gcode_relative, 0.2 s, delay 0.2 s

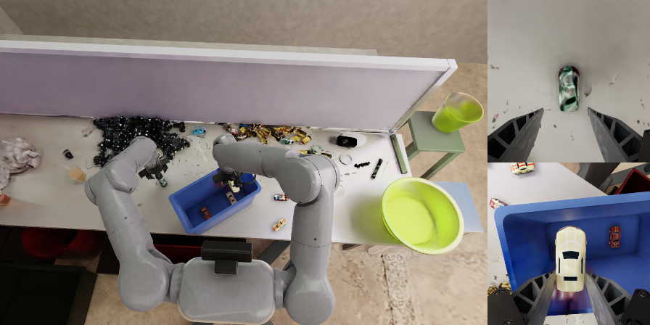R 385 24 238, 0 1 -100, -49 87 1, 30. L 474 384 57, 3 2 -100, -61 79 0, 50. Camera -13 -34 1224, 44 1 -90, 5 -100 1

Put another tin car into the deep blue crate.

T1 G91 G1 X-0.3 Y6.4 Z-55.4 A0.2 B0.2 C1.7 S0.0
T2 G91 G1 X-0.1 Y-0.4 Z0.4 A0.0 B0.0 C0.0 S50.2
